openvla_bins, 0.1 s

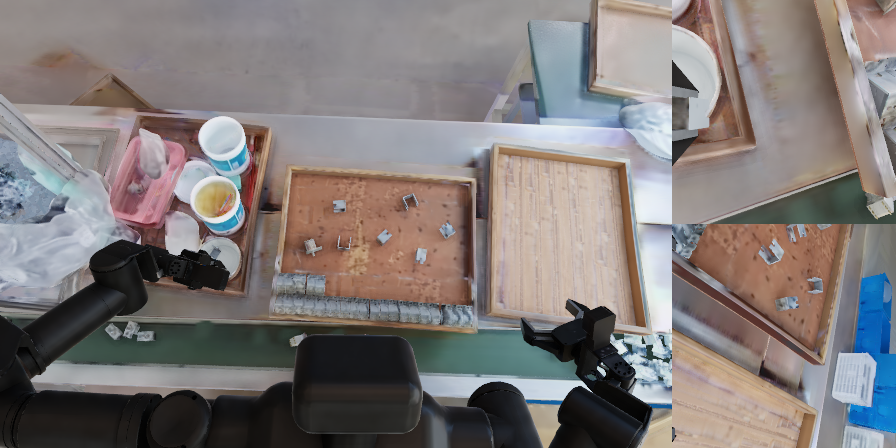R 446 184 1014, -31 -52 80, 93 -32 16, 107. L -294 123 1152, 35 21 91, -27 96 -12, 21. Camera 1227, 0 -36 -93

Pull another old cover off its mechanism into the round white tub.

128 128 128 128 128 128 255 124 115 131 131 123 148 43
